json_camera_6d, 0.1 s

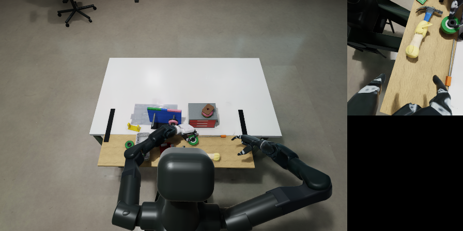R 353 182 1155, -47 59 66, -26 -81 53, 79, tips 8 75 177, 7 171 186, -5 90 119, -23 94 124, -42 95 121. L 123 152 1331, 29 74 61, 77 -56 31, 29, tips -14 110 164, -14 164 173, 1 110 113, 22 112 112, 38 116 113. Camera 1257, -1 -53 -85
{"right": {"position": [0.353, 0.182, 1.155], "rotation": [-0.847, -0.079, -0.526, -0.256, -0.806, 0.534], "gripper": 0.079, "thumb": [0.008, 0.075, 0.177], "index": [0.007, 0.171, 0.186], "middle": [-0.005, 0.090, 0.119], "ring": [-0.023, 0.094, 0.124], "little": [-0.042, 0.095, 0.121]}, "left": {"position": [0.123, 0.152, 1.331], "rotation": [-0.573, -0.380, 0.726, 0.767, -0.560, 0.313], "gripper": 0.029, "thumb": [-0.014, 0.110, 0.164], "index": [-0.014, 0.164, 0.173], "middle": [0.001, 0.110, 0.113], "ring": [0.022, 0.112, 0.112], "little": [0.038, 0.116, 0.113]}}

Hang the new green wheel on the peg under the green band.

{"right": {"position": [0.353, 0.182, 1.155], "rotation": [-0.846, -0.080, -0.527, -0.256, -0.806, 0.534], "gripper": 0.084, "thumb": [0.008, 0.076, 0.177], "index": [0.007, 0.171, 0.186], "middle": [-0.005, 0.090, 0.119], "ring": [-0.023, 0.094, 0.124], "little": [-0.042, 0.095, 0.121]}, "left": {"position": [0.113, 0.138, 1.312], "rotation": [-0.560, -0.498, 0.662, 0.790, -0.562, 0.245], "gripper": 0.000, "thumb": [-0.014, 0.110, 0.164], "index": [-0.014, 0.164, 0.173], "middle": [0.001, 0.110, 0.113], "ring": [0.022, 0.112, 0.112], "little": [0.038, 0.116, 0.113]}}
